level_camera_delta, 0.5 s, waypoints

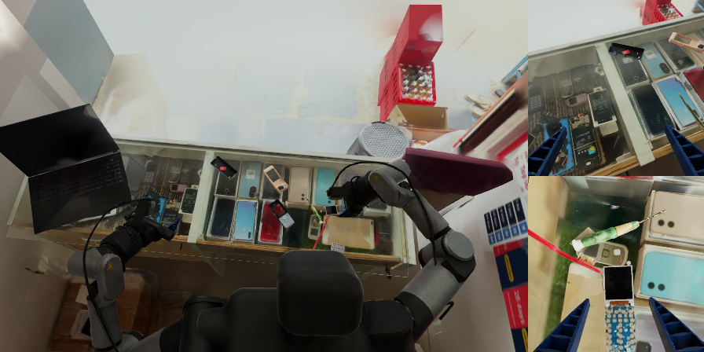R 259 1138 418, -38 93 -3, -7 0 100, 64. L -344 991 343, 33 60 72, 91 -1 -41, 101. Camera 1172, -2 90 43, 100 2 0

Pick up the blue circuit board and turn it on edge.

R500525503500499500499
